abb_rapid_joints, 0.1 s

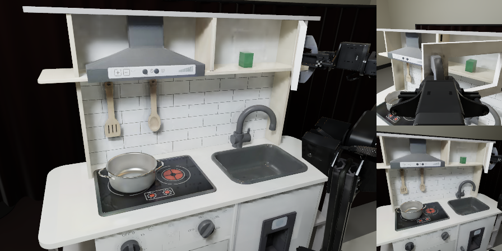R joints -68 -21 8 92 95 -79, 214 -112 314, 89 46 2, 46 -89 4, 17. Camera -188 335 385, 84 -39 -37, -41 -91 3
MoveAbsJ [-68.3,-20.6,7.7,92.0,95.3,-79.2], vmax, fine, tool0;
g_MoveTo 16.5;

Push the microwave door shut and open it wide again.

MoveAbsJ [-80.0,-8.9,-1.0,96.6,110.0,-79.1], vmax, fine, tool0;
g_MoveTo 0.0;
